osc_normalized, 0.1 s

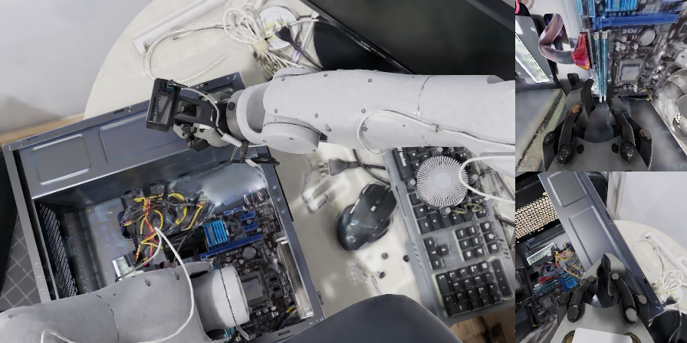R 548 15 207, 43 61 -67, 82 -57 0, 0. L 280 77 83, 5 -1 -100, -14 -99 1, 18. Camera 204 38 1277, 20 -10 -97, -43 -90 0

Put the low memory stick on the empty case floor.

[0.000, 0.000, -0.003, 0.000, 0.000, 0.000, 1.00, 0.003, 0.000, -0.032, -0.001, -0.004, 0.013, 0.69]
